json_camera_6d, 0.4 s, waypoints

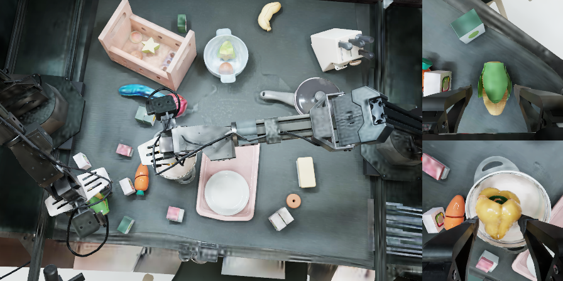R -101 32 870, -21 12 97, 94 -25 24, 46. L -289 150 899, 13 42 90, -86 50 -11, 61. Camera 939, 1 -21 -98
{"right": {"position": [-0.101, 0.032, 0.870], "rotation": [-0.271, -0.961, 0.059, 0.939, -0.250, 0.236], "gripper": 0.046}, "left": {"position": [-0.289, 0.150, 0.899], "rotation": [0.495, 0.760, -0.421, -0.860, 0.499, -0.109], "gripper": 0.061}}

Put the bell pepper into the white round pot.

{"right": {"position": [-0.101, 0.038, 0.896], "rotation": [-0.270, -0.961, 0.059, 0.940, -0.250, 0.232], "gripper": 0.039}, "left": {"position": [-0.289, 0.150, 0.899], "rotation": [0.495, 0.760, -0.421, -0.860, 0.499, -0.109], "gripper": 0.062}}
